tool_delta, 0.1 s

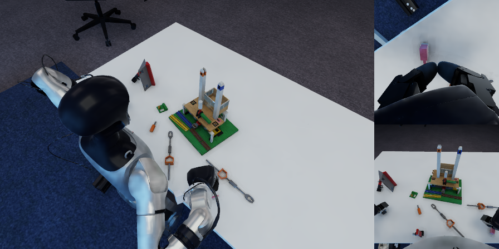R 51 744 275, 20 98 0, -29 6 96, 0, tips -11 82 124, -10 90 123, -49 43 59. L -285 748 667, 18 88 45, 98 -12 -15, 0, tips 4 78 122, 5 84 127, 46 40 57. Camera 794, 0 81 58, 100 0 0

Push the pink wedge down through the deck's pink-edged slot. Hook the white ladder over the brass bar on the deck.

R509487502504497496500t500499500i500501500 L500500500500500500500i500500500
